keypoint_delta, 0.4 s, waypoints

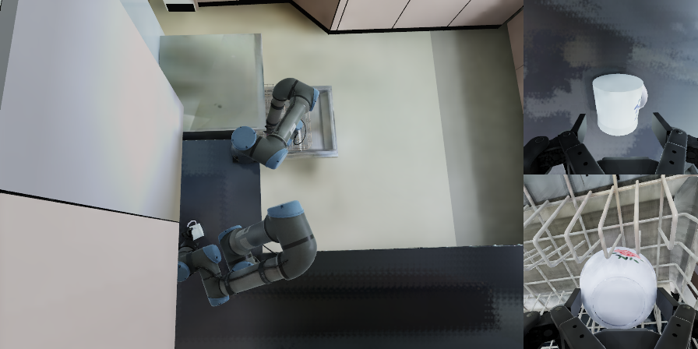R 94 2156 727, -44 90 7, -13 1 -99, 87. L -323 1495 -2, -3 90 43, -34 -42 84, 78. Camera 2418, 0 98 20, 100 0 0

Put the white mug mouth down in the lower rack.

R500513499494500461504499539 L500524512500498501501499502
